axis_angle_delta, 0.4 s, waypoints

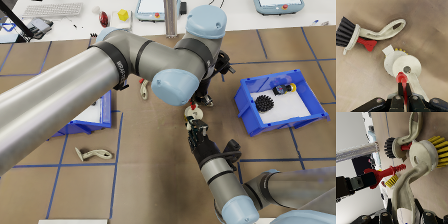R 432 -60 137, 89 29 -35, -40 14 -90, 30. L 502 -79 163, -2 -1 -100, -82 -57 2, 5. Camera 227 -10 687, 41 4 -91, -2 -100 -6

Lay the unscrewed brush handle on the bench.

right position: -1.9 -1.1 3.8; rotation: -0.68 -0.15 0.72 31.0; gripper: 0.0
left position: -5.9 4.2 5.6; rotation: -0.17 0.09 -0.98 46.0; gripper: 0.0
